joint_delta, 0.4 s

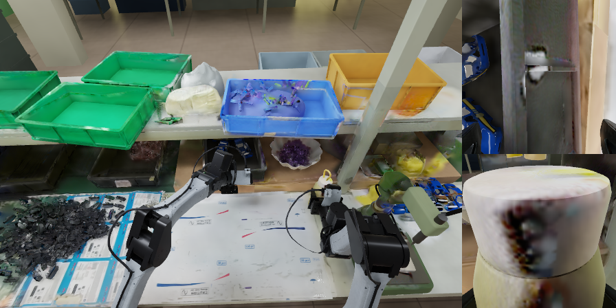R joints -7 115 35 71 -1 0, 470 -367 103, 98 -11 -15, -11 -99 -1, 67. L joints -32 140 122 -24 -1 65, 557 -29 118, 64 -37 -67, -74 -4 -68, 85. Camera -80 -21 890, 70 0 -71, -3 -100 -3

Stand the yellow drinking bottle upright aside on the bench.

R492522519519503496459 L500500500500500500499
